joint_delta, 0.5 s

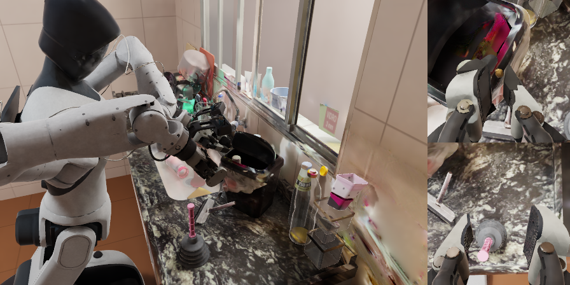R joints -44 44 70 -126 41 14 46, 369 -401 457, 67 0 -75, 0 -100 0, 52. L joints 138 97 -159 -91 -63 48 7, 470 -210 406, 76 -43 -49, -49 -87 0, 6. Camera 146 -1028 932, 28 82 -50, 95 -32 0

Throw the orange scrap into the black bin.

R500500500500500500500501 L560607591718537393456494
